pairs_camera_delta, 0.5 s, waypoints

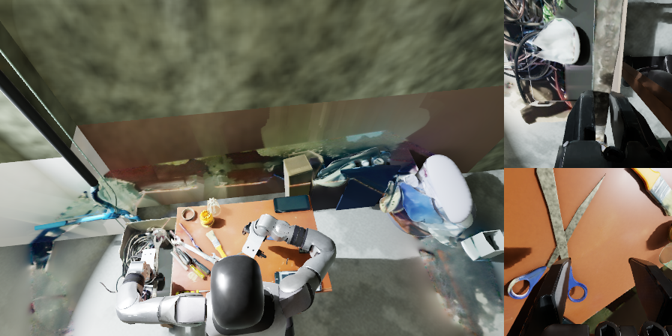R -5 249 1125, -28 41 87, -87 -49 -5, 49. L -372 419 1184, 0 42 91, 100 -5 2, 12. Camera 1165, -2 -56 -83

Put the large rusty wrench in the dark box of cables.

R: position x=-75 y=+9 z=+12 rotation rx=+10.5 ry=-9.3 rz=-41.5 grip=-1 | L: position x=-4 y=+56 z=+86 rotation rx=+1.1 ry=-5.1 rz=-0.6 grip=-12
